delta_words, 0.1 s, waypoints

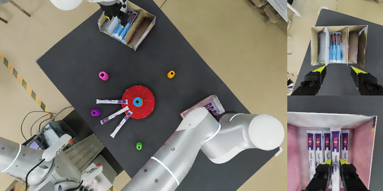R 323 819 -93, -6 100 -3, 50 0 -87, 17. L -118 692 365, 0 100 0, 86 0 -51, 59. Camera 845, 0 100 5, 100 0 0

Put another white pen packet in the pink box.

R left 2 down 1 ccw 1 open 6 L right 0 tipaway 0 open 1
